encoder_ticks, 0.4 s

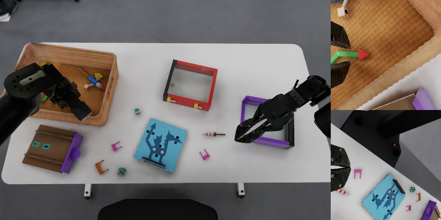R joints -44 -64 53 -89 -19 -16 88, 356 -243 157, -33 56 -76, 86 51 1, 0. L joints -49 45 -58 -74 -49 -18 -72, 527 353 24, 18 19 -97, -72 70 0, 25. Camera 146 -6 872, 39 -1 -92, 2 -100 2
1544,1324,2653,1035,1830,1868,3047,0,1488,2560,1391,1210,1494,1843,1233,25

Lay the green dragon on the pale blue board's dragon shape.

1544,1324,2653,1035,1830,1868,3047,0,1488,2560,1390,1212,1491,1843,1235,0
